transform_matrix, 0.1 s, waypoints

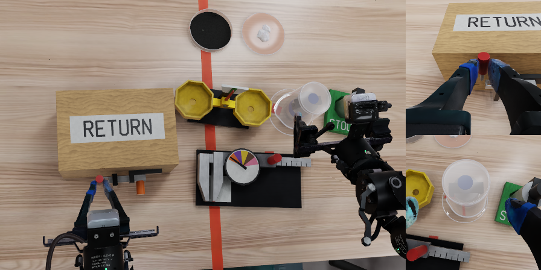R 345 -170 120, 75 8 -66, 11 -99 0, 89. L 230 211 109, 96 6 -28, 6 -100 -2, 11. Camera 152 207 873, 20 -20 -96, -4 -98 20
right matrix: 0.658 0.107 0.746 0.345 0.073 -0.994 0.078 -0.170 0.750 0.003 -0.662 0.120; gripper: 0.089
left matrix: 0.278 0.055 0.959 0.230 -0.002 -0.998 0.058 0.211 0.961 -0.018 -0.277 0.109; gripper: 0.011

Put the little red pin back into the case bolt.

right matrix: 0.651 0.115 0.750 0.345 0.074 -0.993 0.088 -0.167 0.755 -0.002 -0.656 0.120
left matrix: 0.219 0.048 0.975 0.235 -0.005 -0.999 0.050 0.203 0.976 -0.015 -0.218 0.104; gripper: 0.000
